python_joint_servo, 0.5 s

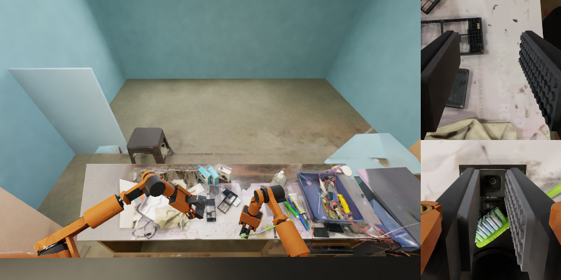R joints 116 -96 -102 -60 0 87 40, 374 -173 22, 0 0 -100, -45 -89 0, 15. L joints -106 -85 143 -87 -37 68 43, 413 46 129, -2 -52 -85, -100 3 0, 37. Torso joints 150. Base. Camera 54 1 956, 71 0 -71, 0 -100 0
right.servo_j([2.029, -1.671, -1.774, -1.042, 0.005, 1.512, 0.693])
right.gripper.move(0.015)
left.servo_j([-1.852, -1.477, 2.500, -1.513, -0.650, 1.192, 0.749])
left.gripper.move(0.037)
torso.move(0.150)
base.move(0.000, 0.000, 0.000)

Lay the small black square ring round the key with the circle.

right.servo_j([2.036, -1.671, -1.770, -1.032, 0.006, 1.513, 0.692])
right.gripper.move(0.027)
left.gripper.move(0.039)
